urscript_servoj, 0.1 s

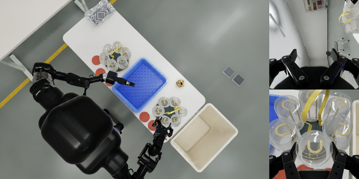R joints -18 -48 74 94 -125 10 5, 328 -340 164, 71 15 -69, 21 -98 0, 69. L joints -8 27 -31 -100 74 1 -31, 322 -34 381, 45 -89 3, 15 4 -99, 87. Camera 211 -150 1388, 9 9 -99, 72 -70 0
servoj([-0.3184, -0.8408, 1.2907, 1.6467, -2.1781, 0.1767, 0.0957]) # right
rq_move(54) # right
servoj([-0.1468, 0.4790, -0.5443, -1.7477, 1.2923, 0.0213, -0.5338]) # left
rq_move(2) # left

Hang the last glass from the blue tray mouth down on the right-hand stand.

servoj([-0.3142, -0.8330, 1.2837, 1.6388, -2.1820, 0.1723, 0.1013]) # right
rq_move(94) # right
rq_move(0) # left
